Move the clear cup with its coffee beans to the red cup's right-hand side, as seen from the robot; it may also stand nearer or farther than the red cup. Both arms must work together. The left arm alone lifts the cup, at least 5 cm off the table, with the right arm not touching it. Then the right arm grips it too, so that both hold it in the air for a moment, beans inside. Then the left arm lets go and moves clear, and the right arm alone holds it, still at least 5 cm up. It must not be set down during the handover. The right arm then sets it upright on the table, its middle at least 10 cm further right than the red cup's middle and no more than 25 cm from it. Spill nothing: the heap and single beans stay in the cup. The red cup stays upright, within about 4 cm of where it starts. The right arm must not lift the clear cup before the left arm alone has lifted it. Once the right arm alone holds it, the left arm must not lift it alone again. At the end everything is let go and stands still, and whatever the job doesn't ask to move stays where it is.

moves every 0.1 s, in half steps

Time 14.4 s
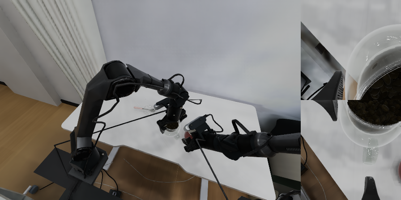C546 R542642325465578552583500555046 L527651346497600499582503557097

R474534516500496500500 L501500502500478500490
R472532523 L501500502500478500490
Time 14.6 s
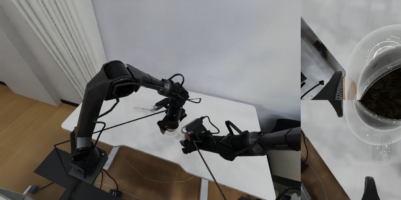C546 R540646325465579551582500557046 L527651346497600499578503562097

R473526526 L501500502500480500490
R477518525503498503500 L501500502500488500490
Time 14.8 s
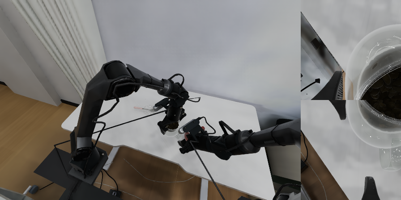C546 R539649327465579551582500557046 L527651346497600499575503566097

R483514523
R486512522
